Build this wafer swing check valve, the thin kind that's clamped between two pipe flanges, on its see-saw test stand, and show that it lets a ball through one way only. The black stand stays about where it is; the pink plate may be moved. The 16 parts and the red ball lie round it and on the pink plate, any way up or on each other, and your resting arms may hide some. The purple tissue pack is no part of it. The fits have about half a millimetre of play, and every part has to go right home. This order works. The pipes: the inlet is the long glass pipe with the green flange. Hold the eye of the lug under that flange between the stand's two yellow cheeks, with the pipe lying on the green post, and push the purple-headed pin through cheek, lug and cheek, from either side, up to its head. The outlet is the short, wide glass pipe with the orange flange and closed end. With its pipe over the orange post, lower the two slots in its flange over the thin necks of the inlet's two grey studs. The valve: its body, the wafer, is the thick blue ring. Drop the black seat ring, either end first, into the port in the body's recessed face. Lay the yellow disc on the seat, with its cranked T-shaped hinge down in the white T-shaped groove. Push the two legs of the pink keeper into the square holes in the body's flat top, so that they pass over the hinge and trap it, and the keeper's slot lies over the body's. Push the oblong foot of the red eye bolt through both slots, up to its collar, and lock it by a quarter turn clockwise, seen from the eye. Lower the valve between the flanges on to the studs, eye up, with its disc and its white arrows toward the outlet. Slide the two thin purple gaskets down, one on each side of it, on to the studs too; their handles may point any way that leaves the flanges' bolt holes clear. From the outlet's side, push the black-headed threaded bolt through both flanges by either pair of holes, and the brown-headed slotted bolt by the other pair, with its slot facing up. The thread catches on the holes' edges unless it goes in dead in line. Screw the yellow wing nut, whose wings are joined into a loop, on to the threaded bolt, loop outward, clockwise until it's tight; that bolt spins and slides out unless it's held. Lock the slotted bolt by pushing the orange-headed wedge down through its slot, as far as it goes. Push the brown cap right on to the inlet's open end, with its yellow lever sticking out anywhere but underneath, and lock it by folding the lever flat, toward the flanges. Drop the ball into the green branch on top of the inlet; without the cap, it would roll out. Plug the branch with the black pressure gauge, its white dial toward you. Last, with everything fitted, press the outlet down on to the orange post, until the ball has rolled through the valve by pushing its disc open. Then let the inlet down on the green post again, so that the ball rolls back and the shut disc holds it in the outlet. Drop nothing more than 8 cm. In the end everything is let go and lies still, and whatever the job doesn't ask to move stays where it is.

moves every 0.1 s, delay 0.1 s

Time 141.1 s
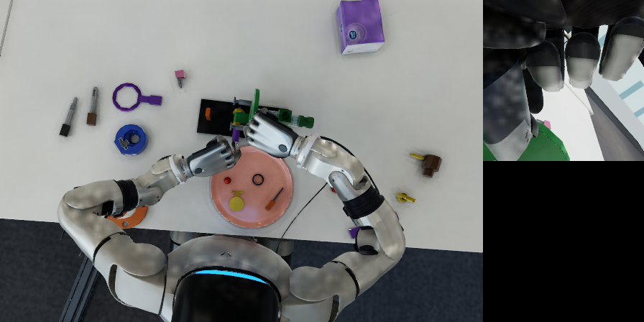C583 R508684291492574567597521488013e562668234 L491710283540578548590457494019e428669249

R522479497498509522500 L510492473477495497505
R523479498498509522500 L510494475477495497505
R523480498498510521500 L509495478478495497507
R525482497498510521500 L509496480478495498505
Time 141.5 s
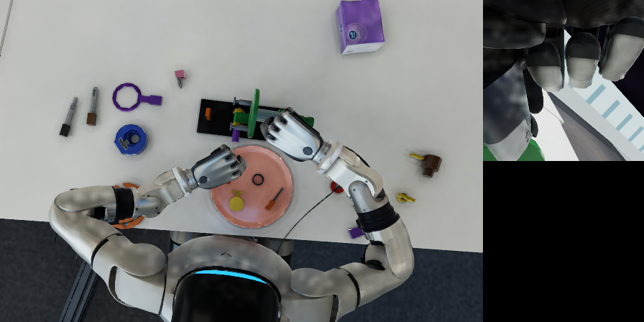C583 R516677289481572566587544477013e565668226 L493707275539587529589456512023e425667248

R525483498498510521500 L509496483478495498507
R525483497498509521500 L510497484478495497506
R526484498497510521500 L510498486478494497500
R527485497497510521500 L510499487478494497500
